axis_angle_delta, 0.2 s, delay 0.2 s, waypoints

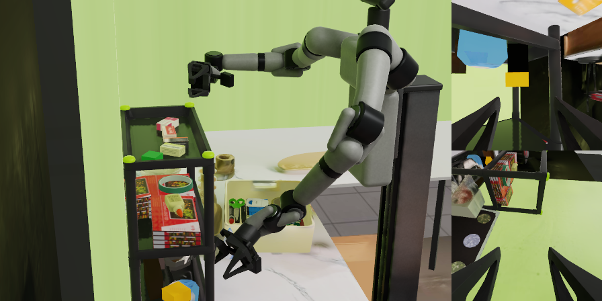R 470 -259 430, 43 90 -11, 0 12 99, 58. L 498 339 132, 74 45 -50, -52 85 1, 65. Camera 753 1793 1003, -17 -92 -35, -98 19 0

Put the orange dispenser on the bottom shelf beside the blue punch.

right position: 0.0 0.0 0.0; rotation: -0.62 -0.76 -0.21 0.9; gripper: 5.9
left position: -2.2 1.0 3.4; rotation: 0.55 -0.51 0.66 1.1; gripper: 6.5
